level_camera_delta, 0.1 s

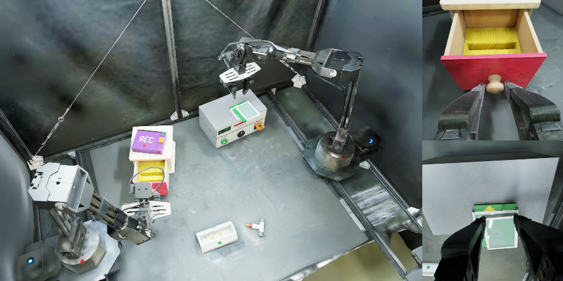R 109 896 903, 0 100 0, 88 0 48, 35. L -206 1019 542, -4 48 87, 100 -1 6, 23. Camera 1075, 0 80 61, 100 0 0

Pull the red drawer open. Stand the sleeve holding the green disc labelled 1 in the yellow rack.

R500502500500500500499 L501501499500501500518
